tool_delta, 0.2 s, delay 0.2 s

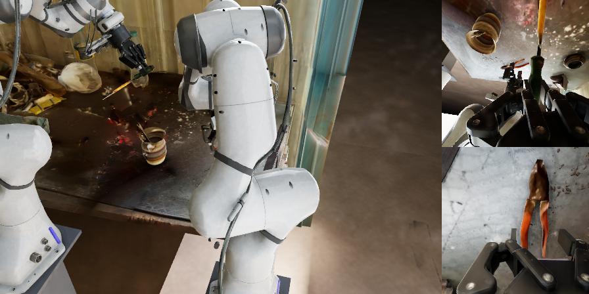R 5 867 1087, 1 100 -3, -95 0 -30, 69. L -259 634 1211, 57 78 -26, 25 13 96, 20. Camera 897, 0 62 78, 100 0 0

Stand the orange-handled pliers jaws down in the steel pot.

R490499516499497499499 L500500500500500500480
